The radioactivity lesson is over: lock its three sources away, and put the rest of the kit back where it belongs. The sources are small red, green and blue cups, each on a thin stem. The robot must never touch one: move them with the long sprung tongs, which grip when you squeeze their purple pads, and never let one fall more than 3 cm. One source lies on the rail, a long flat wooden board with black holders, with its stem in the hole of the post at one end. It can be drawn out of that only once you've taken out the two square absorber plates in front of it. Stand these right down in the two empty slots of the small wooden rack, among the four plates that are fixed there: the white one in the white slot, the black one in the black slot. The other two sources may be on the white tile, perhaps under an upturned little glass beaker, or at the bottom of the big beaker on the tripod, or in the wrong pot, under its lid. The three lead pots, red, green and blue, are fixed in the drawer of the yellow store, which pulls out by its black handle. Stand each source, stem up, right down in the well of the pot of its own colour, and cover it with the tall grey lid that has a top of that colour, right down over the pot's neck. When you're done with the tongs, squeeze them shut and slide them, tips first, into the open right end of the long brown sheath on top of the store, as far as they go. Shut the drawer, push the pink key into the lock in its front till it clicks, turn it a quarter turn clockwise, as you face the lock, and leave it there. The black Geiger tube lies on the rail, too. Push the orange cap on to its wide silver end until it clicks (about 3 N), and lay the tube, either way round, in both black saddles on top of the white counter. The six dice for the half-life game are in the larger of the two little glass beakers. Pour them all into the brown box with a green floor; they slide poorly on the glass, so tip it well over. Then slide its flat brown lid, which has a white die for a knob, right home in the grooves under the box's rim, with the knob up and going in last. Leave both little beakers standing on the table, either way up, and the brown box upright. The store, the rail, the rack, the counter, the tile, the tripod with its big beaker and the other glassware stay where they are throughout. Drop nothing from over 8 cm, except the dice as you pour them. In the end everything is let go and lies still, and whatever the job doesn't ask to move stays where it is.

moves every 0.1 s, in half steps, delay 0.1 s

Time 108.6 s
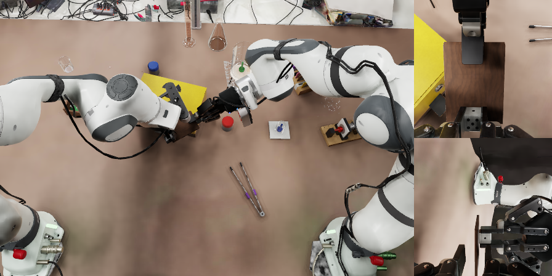C564 R485736383413527460478404482026e595636339 L471739376524595519543507410020e366623308

R562478529
R577472528 L472510499498494499490
R581472522 L443520496497490501490
R581474519498492499500 L422526492497486501490
R558482506508490503500 L409526501496480502490
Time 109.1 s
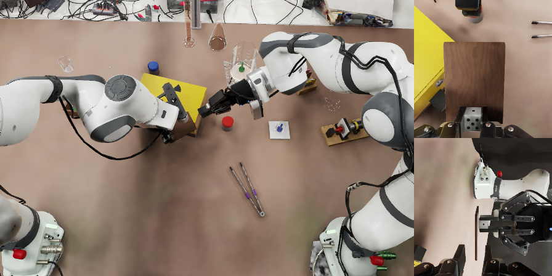C564 R495732390411526462479404482026e599634338 L467741376523596518545506411020e366623308

R535490497517486506500 L404522509496474502490
R518496488525484509500 L406520516496470502490
R509500482533482512500 L408522521495468504490
R508500484536482514500 L408524521493466503490
R508500484536480514500 L409526519492466505490
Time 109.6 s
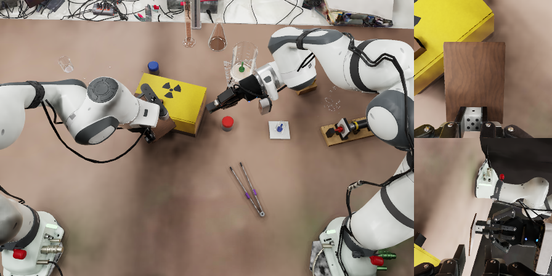C564 R500731392411526462486406468026e601634338 L450746379516597519559506419020e362622303

R507500485542480516500 L407526518492466505490
R507500485546478518500 L407524518491466506490
R506500487547478519500 L410524518492468505490
R506500487554476520500 L409522519492468505490
R506500487560476522500 L407524518492468505490
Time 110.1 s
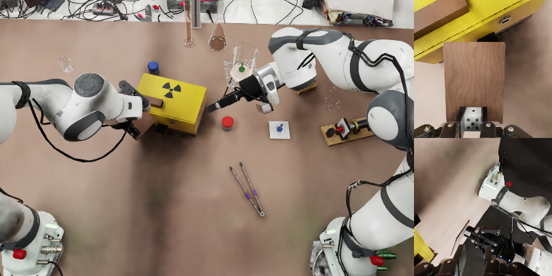C564 R501730392411526462501419442026e601633338 L434752384509598516575504434020e360622302

R506500487561476523500 L407524518492468505490
R506502487566474526500 L407524518492468505490
R505502489571472527500 L408524521491468503490
R507502490572472528500 L409524519491468503490
R505502492577472528500 L408524521491468503490
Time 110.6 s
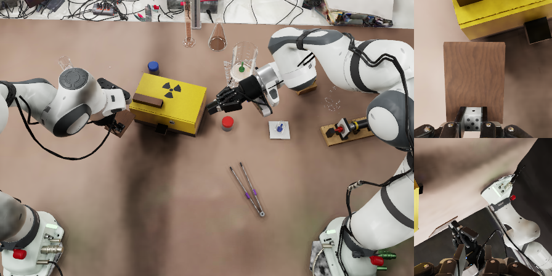C564 R501730391411525461523452416026e602633337 L417758388503599512587503451020e360622303

R507504493580472531500 L410526521491468503490
R507504493580472531500 L413528520491468503490
R508502491582472532500 L412532522489468502490
R507502493584472533500 L411536523489470502490
R505500492581472533500 L413538524488470504490
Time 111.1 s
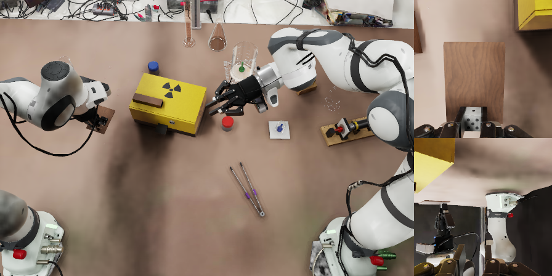C564 R501731391412526461542506409026e602633337 L399762392500600507595502470020e359622305

R504500493579472532500 L414542525486470503490
R504500493578472531500 L414544525486470503490
R503500495576474530500 L415542528487470501490
R503500495570476529500 L417540532487470501490
R503500495562478526500 L423536534489472502490
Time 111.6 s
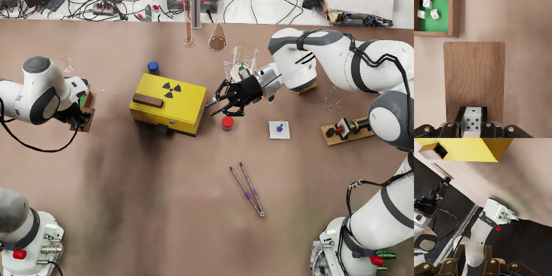C564 R501731391412526460547558434026e602633337 L383767395500600500600500491020e358622311

R503498495552482522500 L433534533489476502490
R503498495543486518500 L445530529491482503490
R503498495532488513500 L460526524492488502490
R502498497528490511500 L473528520493492503490
R502498497527490510500 L480530516493494503490
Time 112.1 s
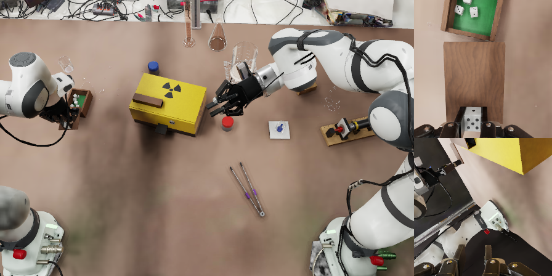C564 R501731391412526460543581460026e602633337 L371771398500600496600500505020e357623318

R500498496525492509500 L484532514493496503490
R500498496521492509500 L486532515
R500498496519492508500 L485532516
R501498498519492508500 L486530517499498502490
R501498498519492508500 L485530519
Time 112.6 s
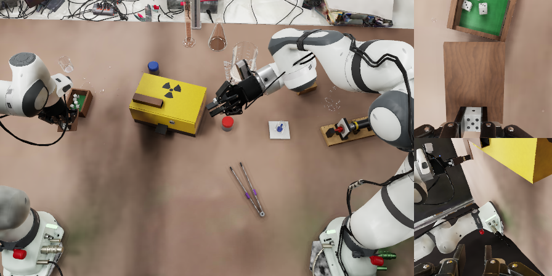C564 R501731391412527460539588474026e602633337 L369775398500600493600500509020e357624322

R501498498515494507500 L489526517
R501496498526490512500 L490522515
R499496497539486518500 L493516515
R499496497548484522500 L495514516
R499496497550484523500 L495512516
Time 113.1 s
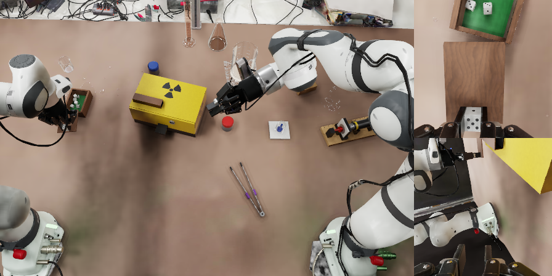C564 R501731391412527460533594492026e602633337 L368777398500600493599500510020e357625325

R499496497535488516500 L495512516
R499496497518492509500 L496512514
R499496497507496504500 L496510509
R499496497 L500506504
R499496497
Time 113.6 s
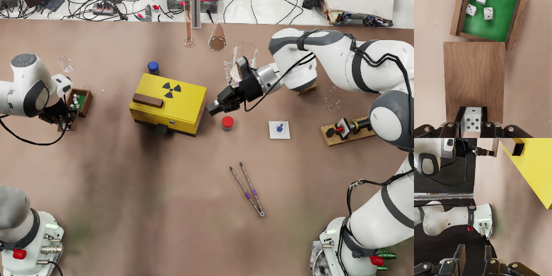C564 R501731391413527460525596511026e602633337 L368778400500600493600501509020e357625327

R501496498
L501496498
L499496497
L499496497
L499496497
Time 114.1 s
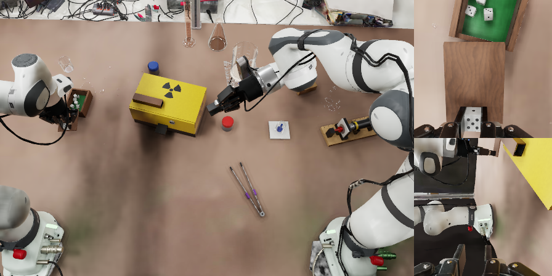C564 R501731391412527460525596511026e603633337 L368779401500600493600501509020e357626328

L499496497
L499496497
L499496497
L499496497
L499496497
L499496497
L499496497
L499496497
L500498496
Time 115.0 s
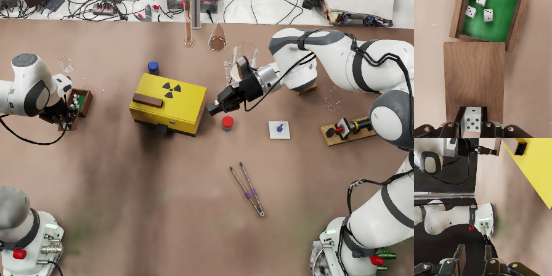C564 R501731390413527459524596511026e603633337 L368779401500600493600501509020e357625328

L500498496
L500500496
hold
hold
hold
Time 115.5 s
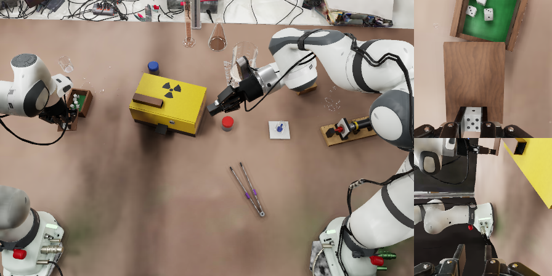C564 R501731390413527459524596511026e603633337 L368778400500600494600501509020e357625327

hold
R529508502504492493505
R559516505509484487505
R574518510511482483505
R584518514512480482506
R587518513512478482505
R580518509510478480505
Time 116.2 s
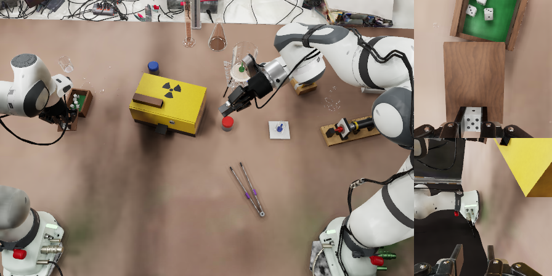C564 R513734391421537452531593521034e605633338 L368778400500600493600501509020e357625327

R580518509510478480505
R583520508512478482506
R578520508512480482505
R580520509514478483506
R583520508515476484505
